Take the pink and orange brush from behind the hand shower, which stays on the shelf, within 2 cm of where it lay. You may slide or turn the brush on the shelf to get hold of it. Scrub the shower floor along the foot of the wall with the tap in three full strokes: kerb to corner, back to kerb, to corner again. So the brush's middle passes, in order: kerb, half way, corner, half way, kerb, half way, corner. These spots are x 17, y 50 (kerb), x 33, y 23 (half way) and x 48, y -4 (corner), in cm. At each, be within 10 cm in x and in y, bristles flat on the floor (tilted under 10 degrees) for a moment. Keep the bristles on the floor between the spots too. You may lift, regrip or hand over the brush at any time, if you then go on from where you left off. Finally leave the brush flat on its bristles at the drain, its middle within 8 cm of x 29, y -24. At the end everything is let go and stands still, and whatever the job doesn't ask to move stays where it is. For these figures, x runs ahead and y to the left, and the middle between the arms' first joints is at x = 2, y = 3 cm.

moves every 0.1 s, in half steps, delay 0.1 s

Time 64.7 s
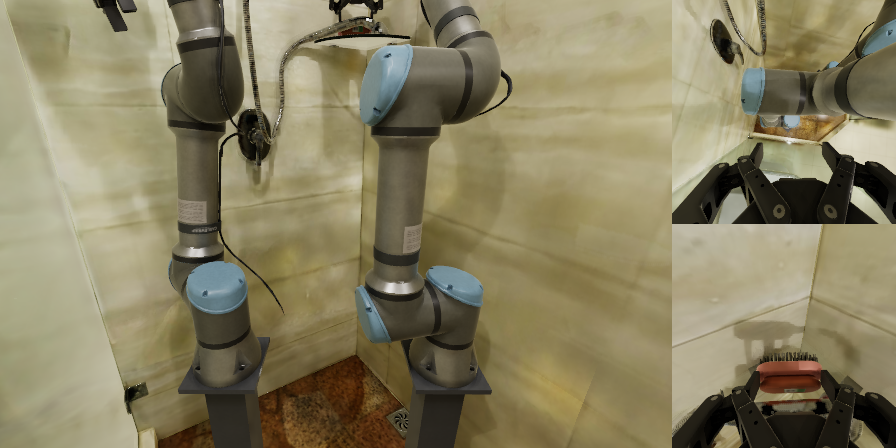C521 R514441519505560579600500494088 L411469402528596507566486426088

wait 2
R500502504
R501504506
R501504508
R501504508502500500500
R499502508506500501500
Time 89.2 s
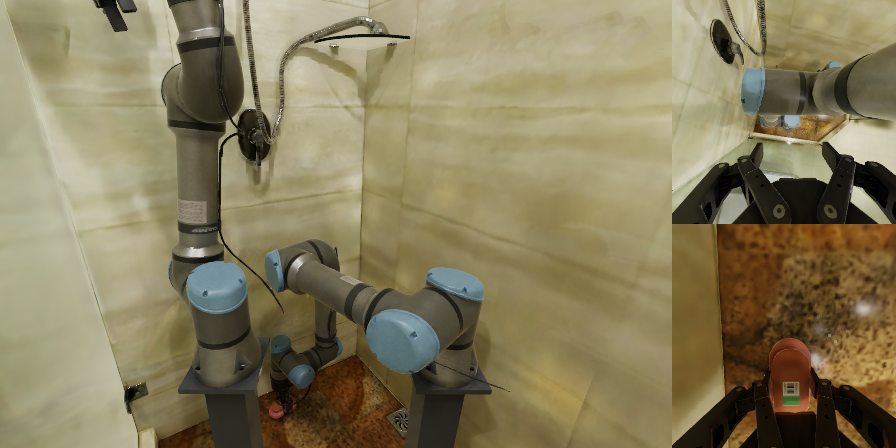C521 R450774468500600500556500417054 L411469402528596507566486426088

R500498502500500500460
hold
R488498497498498504490
R477498492495496508490
R467496487493494509490
R473498487493496507490
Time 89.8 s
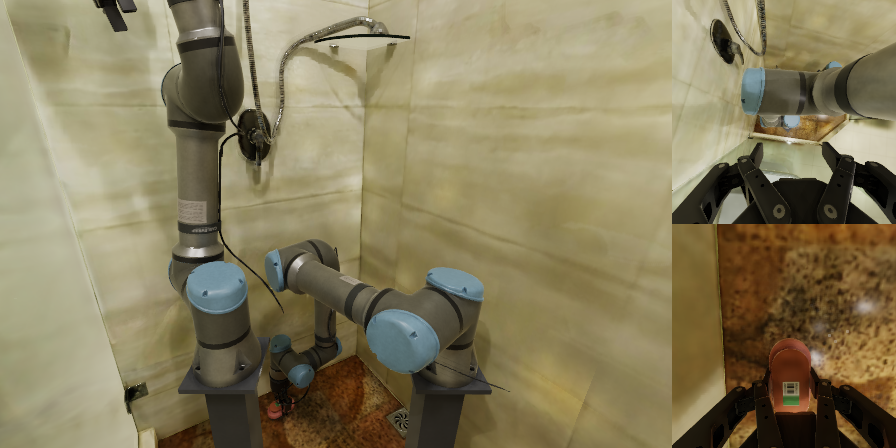C521 R447774467497600498557500418054 L411469402528596507566486426088

R473498487493496507490
R471498489493494509490
R469498487493494511490
R475498487493494509490
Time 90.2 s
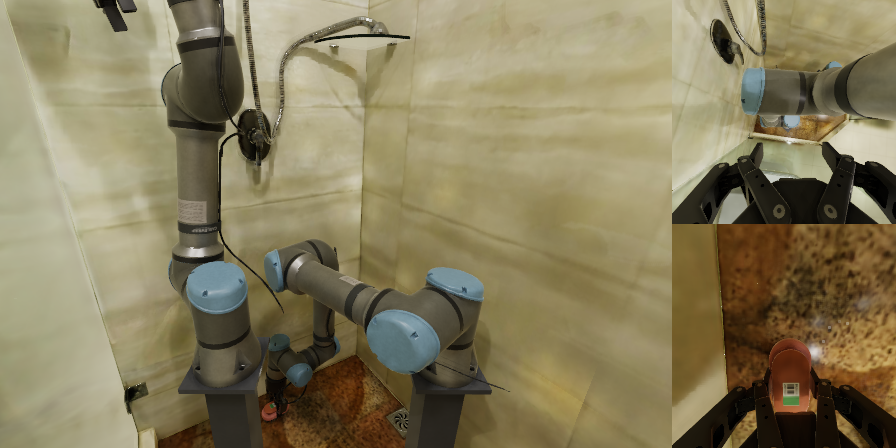C521 R442774465492599494560500420054 L411469402528596507566486426088

R477500486495498506490
R478502484496498504490
R472502481
R472502481498500504490
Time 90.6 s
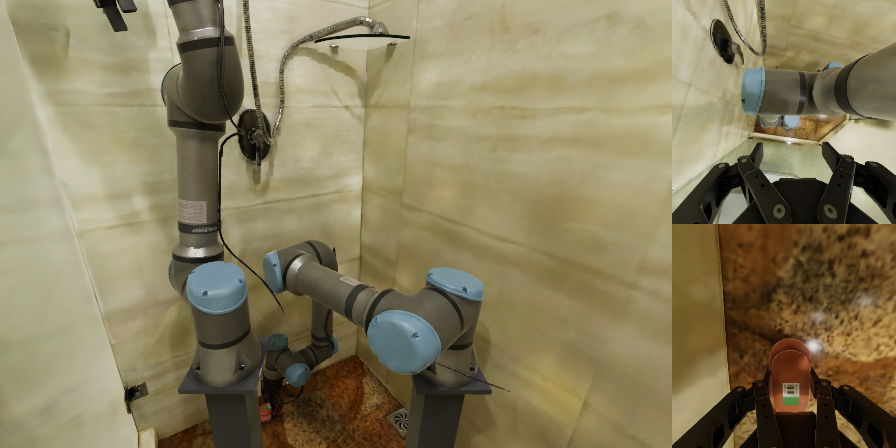C521 R438773463488599491561500421053 L411469402528596507566486426088

R472502481498500504490
R474502481
R474502481496500504490
R474502481
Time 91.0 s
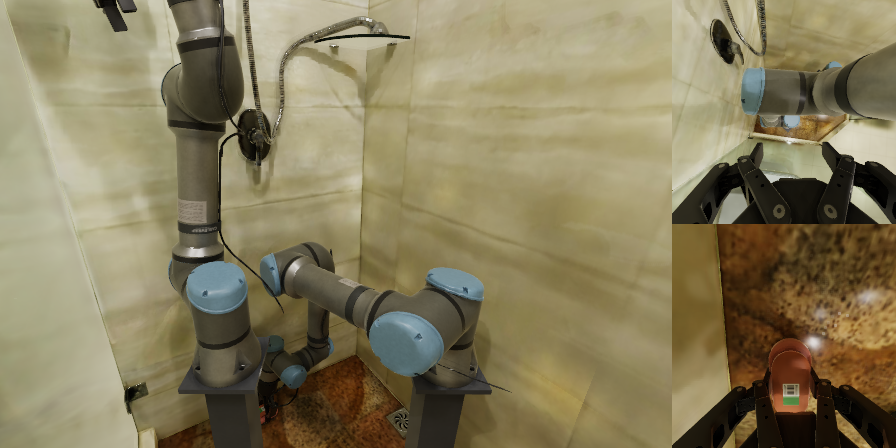C521 R432773460486598490562500421053 L411469402528596507566486426088

R474502481496500504490
R472502479
R472502479496500504490
R472502479
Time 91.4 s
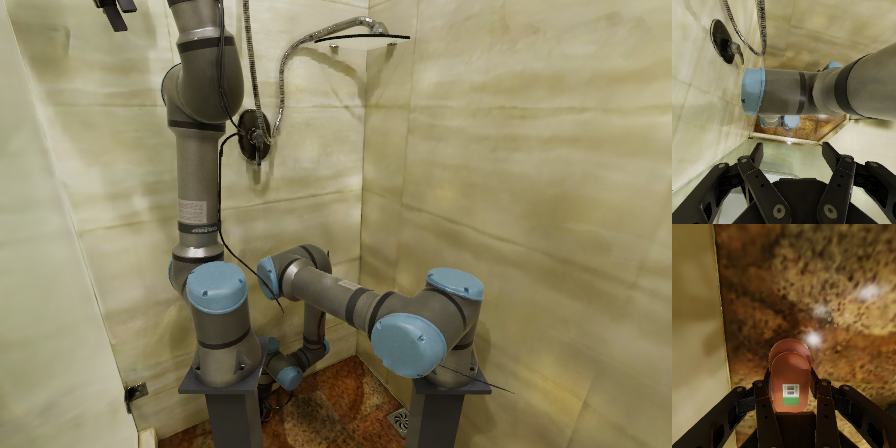C521 R427773457484598488562500421053 L411469402528596507566486426088

R474502481496502504490
R476502481
R476502481498500504490
R474502481
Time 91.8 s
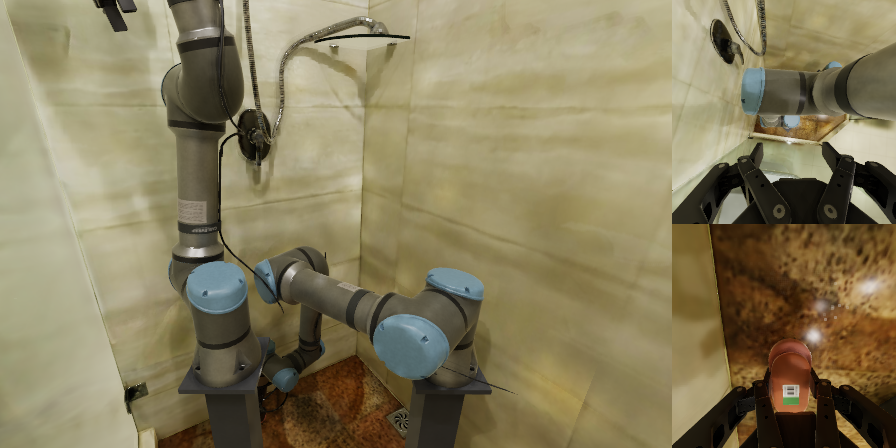C521 R422773454482597486561500421053 L411469402528596507566486426088

R472502481498500504490
R472502481496500504490
R474502479496500504490
R474502481
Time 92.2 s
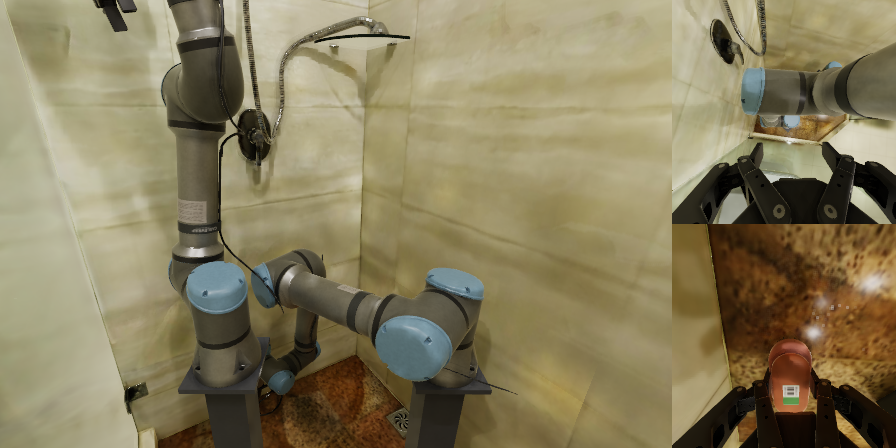C521 R417773451480597485561500421053 L411469402528596507566486426088

R474502481498500502490
R474502481496500504490
R474502481496500504490
R474502481496500504490
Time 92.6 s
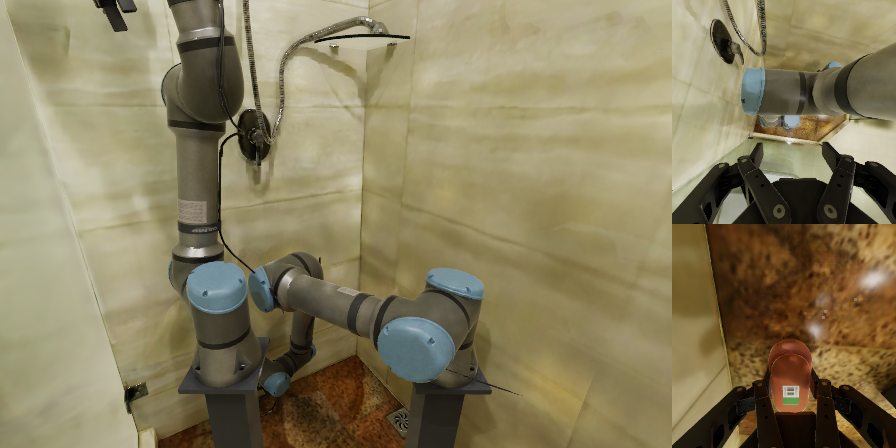C521 R412773448478596483561500421053 L411469402528596507566486426088

R474502481
R474502479498500504490
R472502479
R474502481496502504490
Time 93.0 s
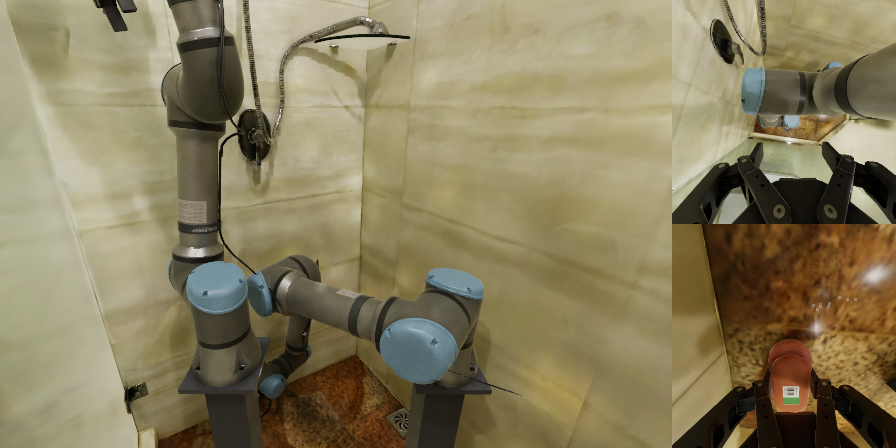C521 R407773445476595482562500421053 L411469402528596507566486426088

R474502483
R476502481496500504490
R474502481498500504460
R474502479498500504460
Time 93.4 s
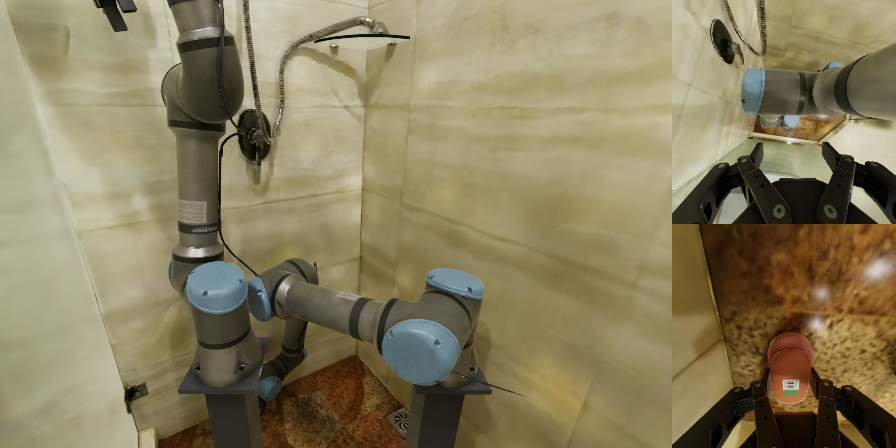C521 R401772442474595480561500421057 L411469402528596507566486426088

R472502481498500504460
R474502481
R476504481496500502490
R484504484496500502460
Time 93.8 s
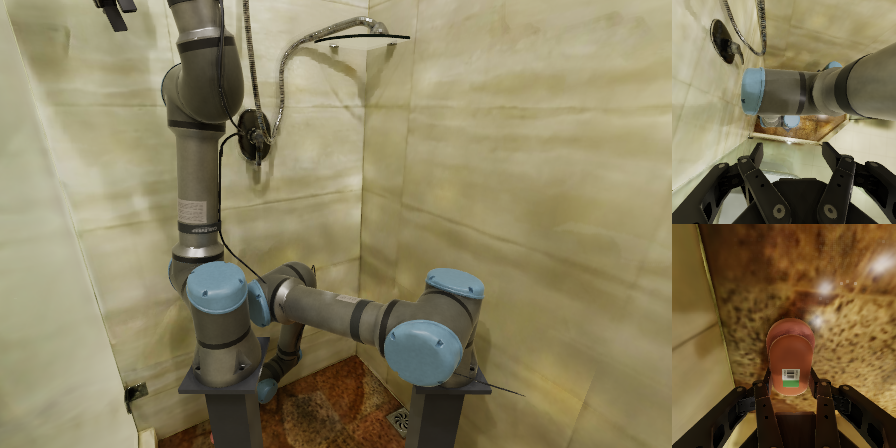C521 R396772439472594479561501421053 L411469402528596507566486426088

R491504489498500502460
R510504499502500496460
R523504508505500492490
R535504516505500488490
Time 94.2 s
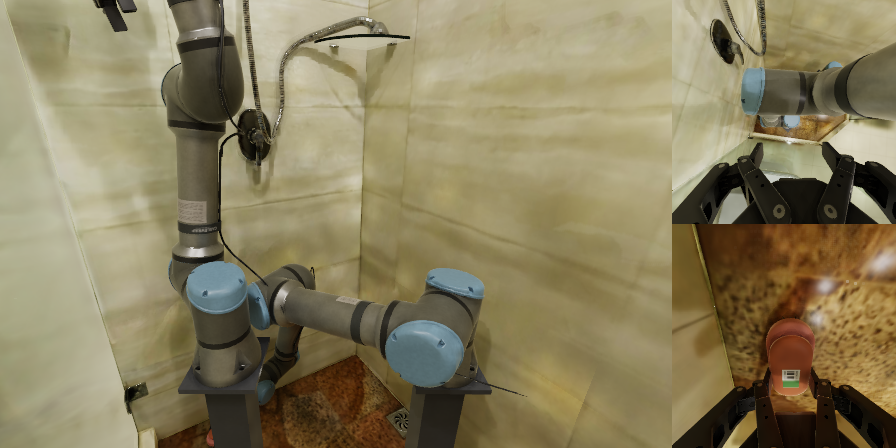C521 R394772438472594479561501421053 L411469402528596507566486426088

R535504516505500490490
R534504518507500491490
R534504518507500491490
R534502518507502489490
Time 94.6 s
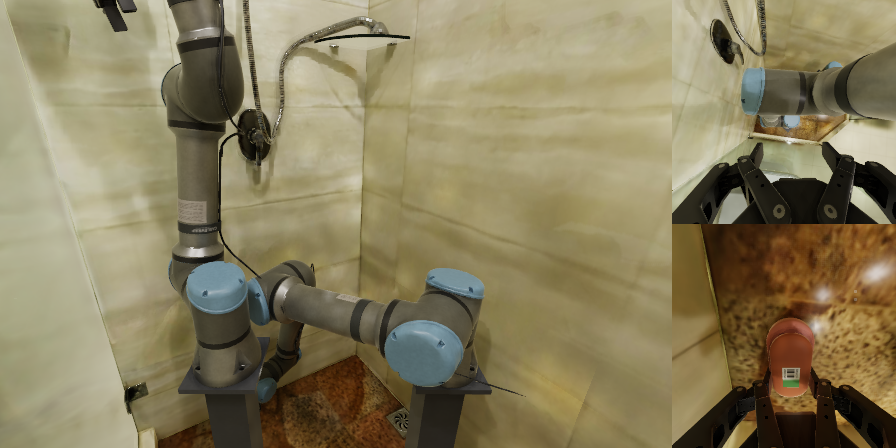C521 R400773441477596483562500421053 L411469402528596507566486426088

R531502515505502490490
R531502515505500492490
R528502517505500494490
R532502517505500494490
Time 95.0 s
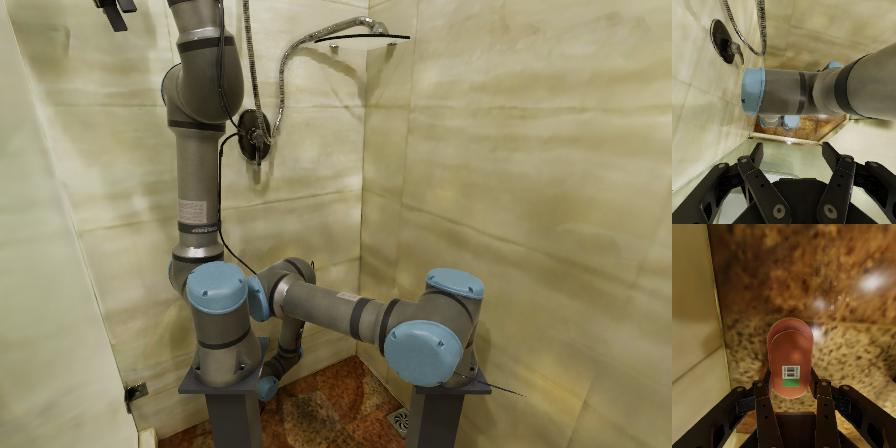C521 R405773444482597486561500421053 L411469402528596507566486426088

R532500517
R532500517502500496490
R532500517
R530500517503500494490
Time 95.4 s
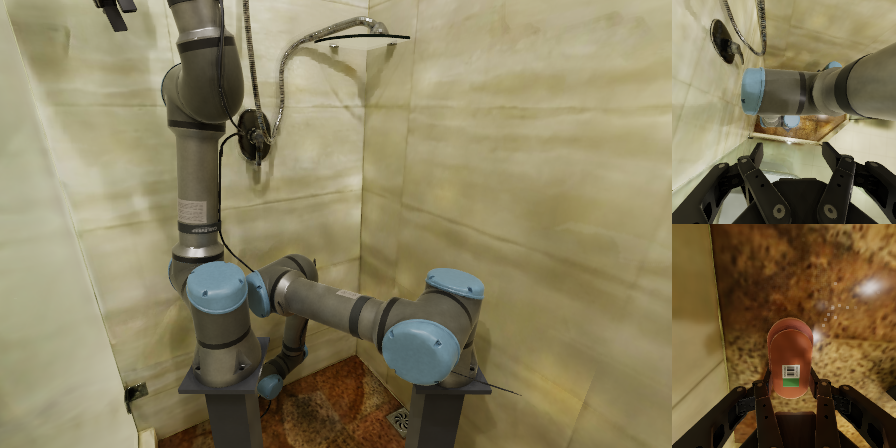C521 R411773447485598488561500421053 L411469402528596507566486426088

R526500517
R526500517503500494490
R528500517
R530500517504500496490
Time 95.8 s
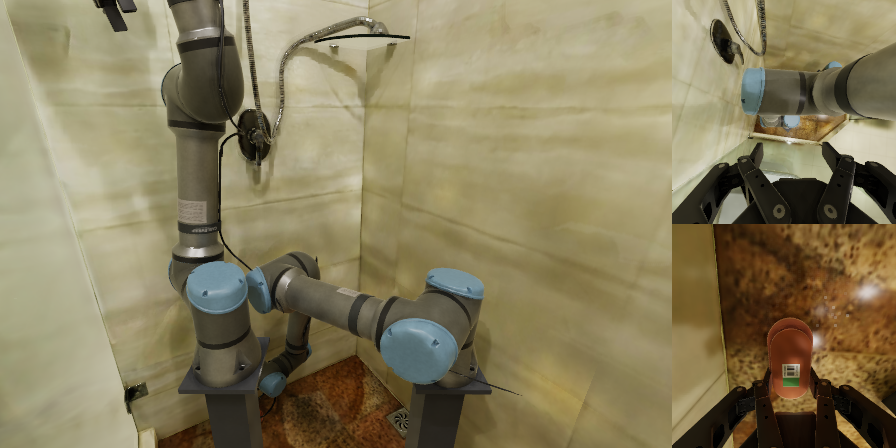C521 R415773449488599490561499421053 L411469402528596507566486426088

R530500517504500496490
R530498517504500496490
R530498519502500496490
R530498519502500496490
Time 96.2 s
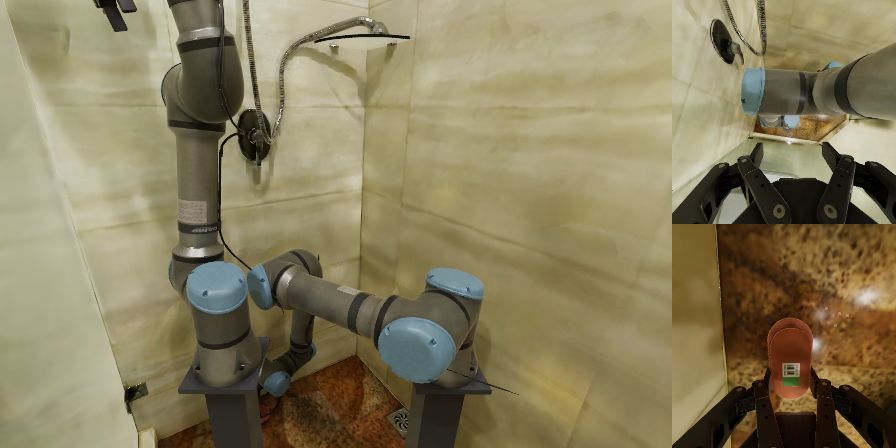C521 R421774452490599492561500421053 L411469402528596507566486426088

R524498517
R527500515502500496490
R526500517504500496490
R530498519505502494490
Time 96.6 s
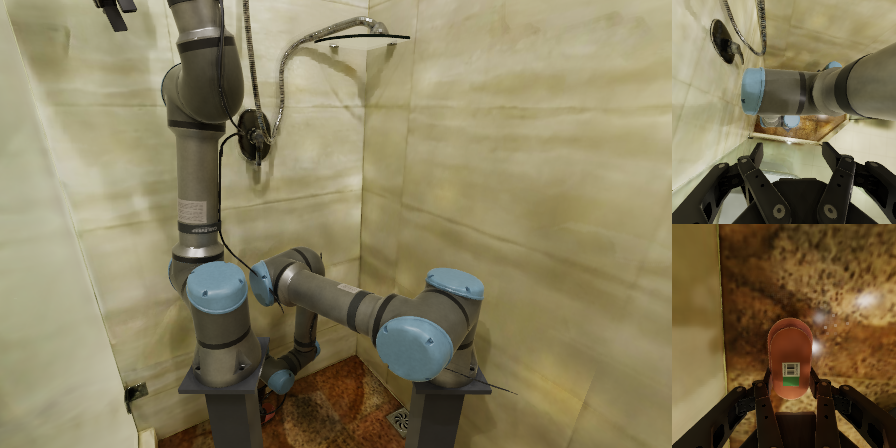C521 R426774455492599493562500421053 L411469402528596507566486426088

R530498519
R528498519502500496490
R528500519502500496490
R528498517504500496490
